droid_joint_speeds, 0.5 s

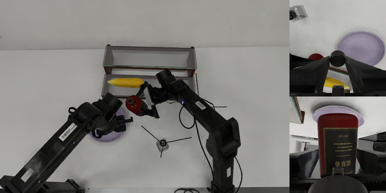R joints 29 118 99 -44 -56 -66, 350 42 137, -18 86 -47, -96 -26 -10, 69. L joints -37 85 88 -78 1 -46, 234 116 183, 18 -16 -97, -14 97 -19, 30. Camera -10 -7 906, 47 1 -88, -1 -100 -2

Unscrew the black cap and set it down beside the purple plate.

[-0.36, -0.06, 0.35, -0.02, 0.03, 0.52, 0.68, -0.21, -0.16, -1.00, 0.54, -0.13, 0.17, 1.00]
